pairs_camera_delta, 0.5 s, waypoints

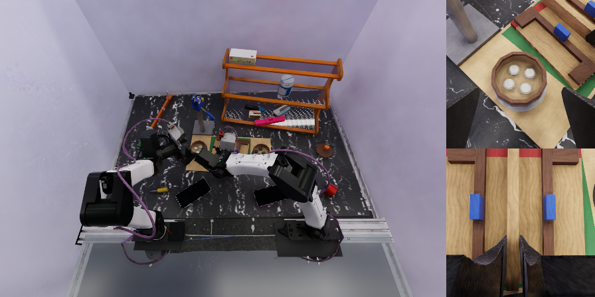R 21 41 914, 21 -40 89, 97 16 -15, 12. L -146 -7 888, 75 -34 56, 62 66 -42, 91. Camera 845, -4 -51 -86

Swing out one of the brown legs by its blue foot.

R: position x=+0 y=-19 z=-35 rotation rx=-0.1 ry=+0.2 rz=+0.0 grip=-12 | L: grip=+1
